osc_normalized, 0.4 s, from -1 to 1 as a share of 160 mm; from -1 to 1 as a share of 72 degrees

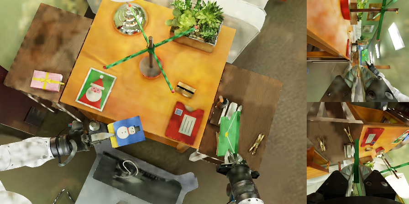R 411 -274 188, 69 37 -63, -23 93 29, 12. L 299 147 93, 58 -81 0, 0 0 100, 2. Camera 224 -60 1336, 20 9 -98, 39 -92 0

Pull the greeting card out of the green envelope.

[0.296, -0.003, -0.042, -0.103, -0.035, -0.089, 1.00, 0.000, -0.007, 0.004, 0.001, 0.000, -0.004, 1.00]
